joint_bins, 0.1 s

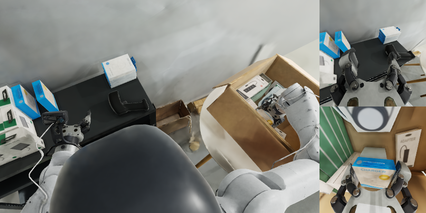R joints -119 -14 115 -55 22 38 59, 209 -733 111, 11 -3 -99, -99 -10 -10, 113. L joints 49 -49 -44 -123 47 34 -34, 517 82 398, 90 -38 -21, -39 -92 1, 85. Camera 77 -36 1081, 41 -22 -88, -48 -88 0

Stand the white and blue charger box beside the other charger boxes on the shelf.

116 128 148 124 119 131 137 223 128 128 128 128 128 128 128 181
